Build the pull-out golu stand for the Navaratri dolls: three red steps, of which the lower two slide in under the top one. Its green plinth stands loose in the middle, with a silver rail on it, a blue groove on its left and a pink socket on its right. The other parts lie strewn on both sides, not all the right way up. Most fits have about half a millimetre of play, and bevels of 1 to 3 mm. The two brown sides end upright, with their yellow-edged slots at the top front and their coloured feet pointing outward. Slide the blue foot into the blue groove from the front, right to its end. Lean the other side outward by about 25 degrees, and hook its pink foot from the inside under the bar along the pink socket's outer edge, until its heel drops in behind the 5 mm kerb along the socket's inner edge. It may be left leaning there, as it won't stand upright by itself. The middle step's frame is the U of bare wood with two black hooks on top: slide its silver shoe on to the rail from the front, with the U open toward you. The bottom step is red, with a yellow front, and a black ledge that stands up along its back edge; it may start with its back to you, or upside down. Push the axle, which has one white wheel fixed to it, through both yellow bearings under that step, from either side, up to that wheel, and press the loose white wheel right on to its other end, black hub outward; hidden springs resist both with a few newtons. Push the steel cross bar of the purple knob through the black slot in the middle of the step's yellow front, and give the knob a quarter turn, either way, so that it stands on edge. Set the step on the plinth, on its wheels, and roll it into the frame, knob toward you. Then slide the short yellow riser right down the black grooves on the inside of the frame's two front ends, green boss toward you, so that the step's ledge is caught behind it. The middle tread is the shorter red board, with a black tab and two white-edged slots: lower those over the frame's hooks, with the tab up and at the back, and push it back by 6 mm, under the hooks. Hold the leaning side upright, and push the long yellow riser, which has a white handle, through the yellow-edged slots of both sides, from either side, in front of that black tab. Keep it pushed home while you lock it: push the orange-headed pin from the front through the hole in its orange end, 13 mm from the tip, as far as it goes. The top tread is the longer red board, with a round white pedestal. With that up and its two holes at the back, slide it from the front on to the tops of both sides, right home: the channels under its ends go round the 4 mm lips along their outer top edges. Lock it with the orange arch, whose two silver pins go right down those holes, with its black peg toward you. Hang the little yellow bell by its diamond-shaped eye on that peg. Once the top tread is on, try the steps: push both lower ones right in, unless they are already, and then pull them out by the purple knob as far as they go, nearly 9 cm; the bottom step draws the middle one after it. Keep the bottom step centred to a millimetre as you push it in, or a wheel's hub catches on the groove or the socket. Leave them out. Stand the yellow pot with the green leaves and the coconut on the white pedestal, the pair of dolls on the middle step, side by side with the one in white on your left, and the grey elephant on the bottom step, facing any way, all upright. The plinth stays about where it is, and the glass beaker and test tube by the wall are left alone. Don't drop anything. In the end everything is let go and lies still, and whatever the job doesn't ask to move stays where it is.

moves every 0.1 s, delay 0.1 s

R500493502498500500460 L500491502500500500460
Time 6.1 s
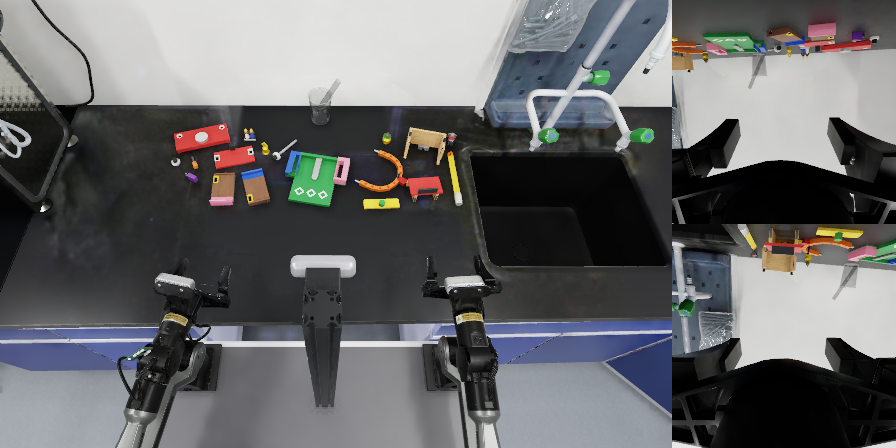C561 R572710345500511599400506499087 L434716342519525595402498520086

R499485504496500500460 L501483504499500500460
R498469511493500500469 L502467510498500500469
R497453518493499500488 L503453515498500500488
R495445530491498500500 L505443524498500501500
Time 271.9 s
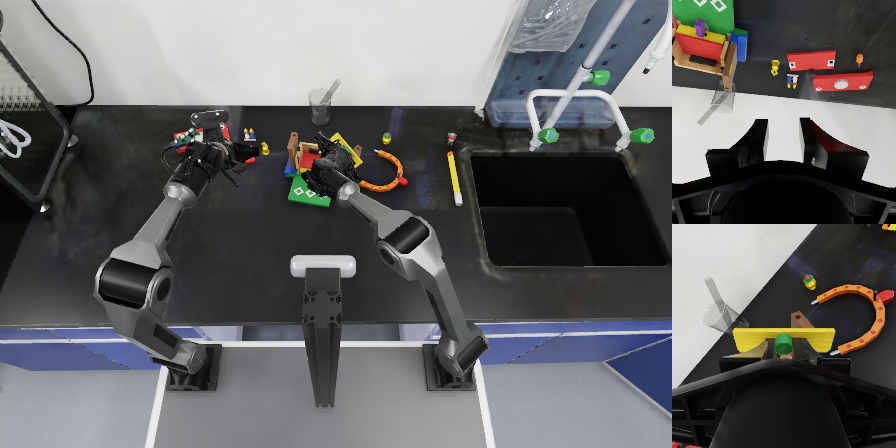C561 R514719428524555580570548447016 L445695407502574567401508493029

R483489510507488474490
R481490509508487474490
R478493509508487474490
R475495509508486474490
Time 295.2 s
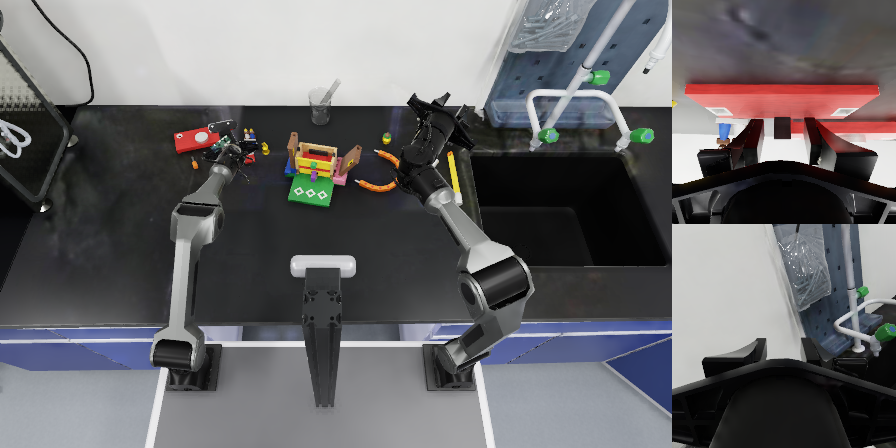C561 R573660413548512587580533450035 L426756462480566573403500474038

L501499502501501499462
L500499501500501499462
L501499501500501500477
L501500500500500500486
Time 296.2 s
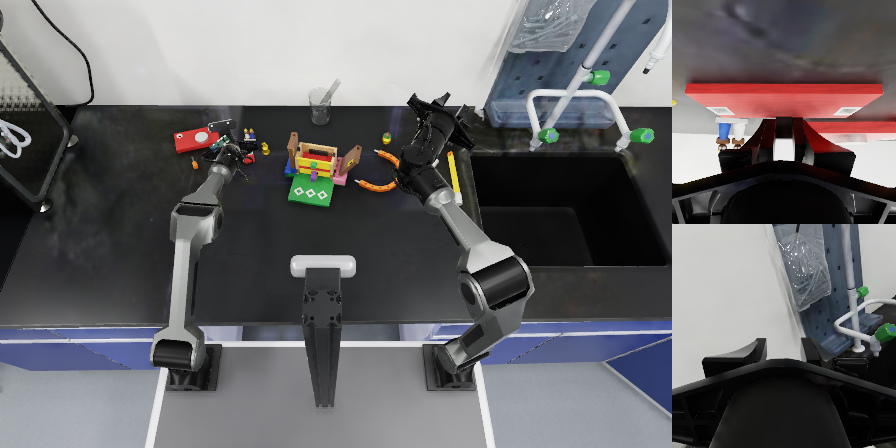C561 R573660413548512587580533450035 L426756462481566572403500475015

L500475501
L500479502
L500483502
L500486502
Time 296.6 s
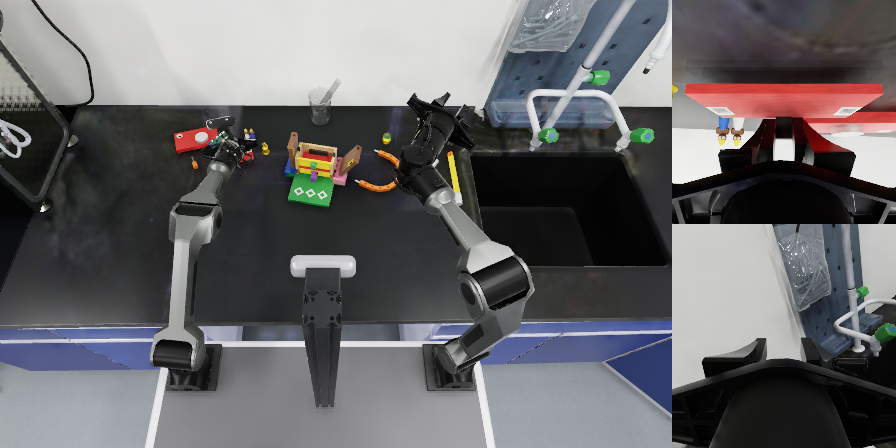C561 R573660413548512587580533450035 L425753462481567572403500474015

L500486502
L500487502
L500488501
L500491501
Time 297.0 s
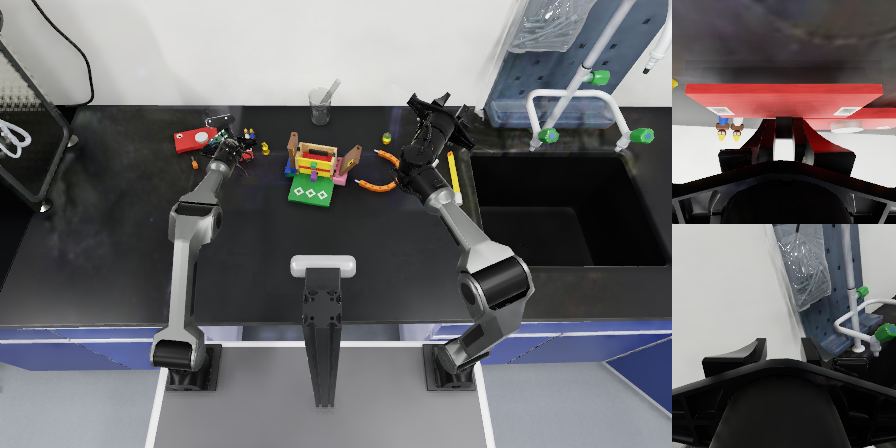C561 R573660413548512587580533450035 L425751463480566573404500474015

L500495501
hold
hold
hold
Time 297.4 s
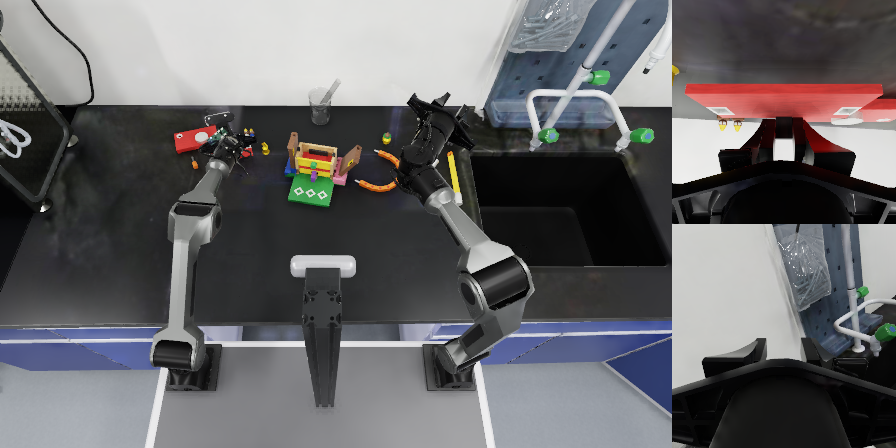C561 R573660413548512587580533450035 L425749463480565573403500474016

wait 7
L507494501501502500490
L514486502502503500490
L521469504505504500490
L527453506507504501490
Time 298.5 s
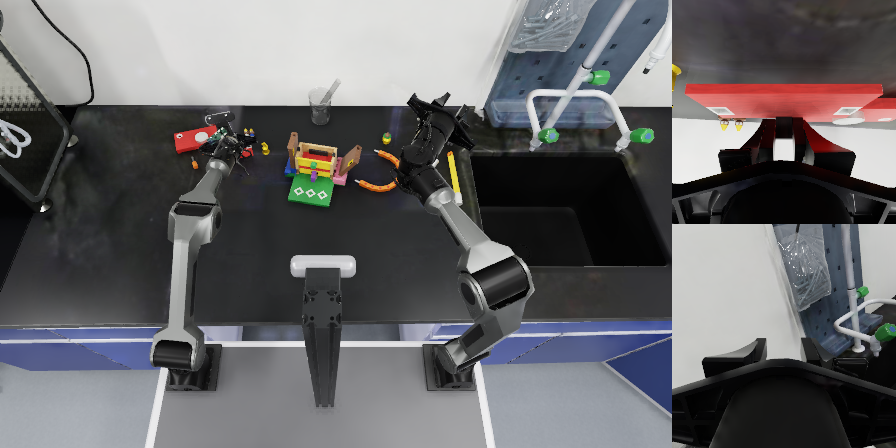C561 R573660413548512587580533450035 L427747463481565574403500475016

L533438506509505501490
L536432505510505501490
L538433502509506500490
L540435499509506500490
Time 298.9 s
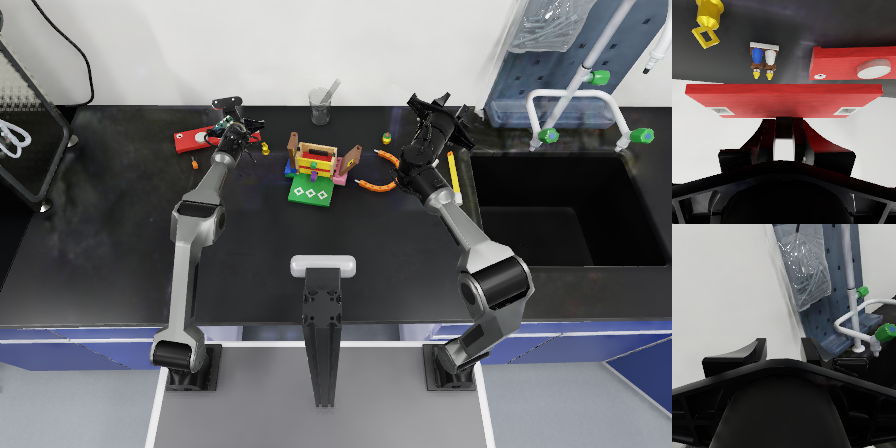C561 R573660413548512587580533450035 L437728466484557581402502480016

L545440496508508500490
L549443493508508500490
L549454492506509500490
L547463491505509500490
